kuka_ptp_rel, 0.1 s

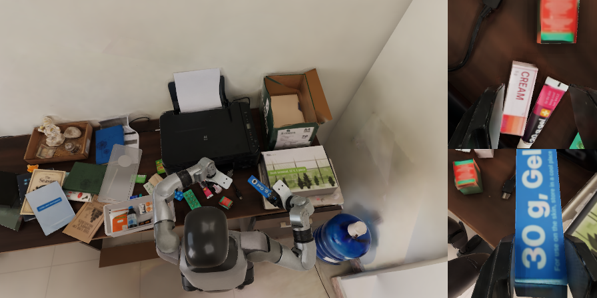R joints 9 -55 -41 -33 21 61 72, 212 -242 149, 52 48 -71, 68 -74 -1, 31. L joints -96 28 -84 22 -22 20 -72, 292 -27 96, -11 -21 -97, -80 59 -4, 47. Camera -158 -34 1131, 52 -3 -85, -6 -100 0

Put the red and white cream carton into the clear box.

R: GRIP(0.0)
L: PTP_REL {A1 -1.14, A2 -2.65, A3 -2.54, A4 2.86, A5 0.99, A6 -2.95, A7 -0.28}
L: GRIP(47.2)
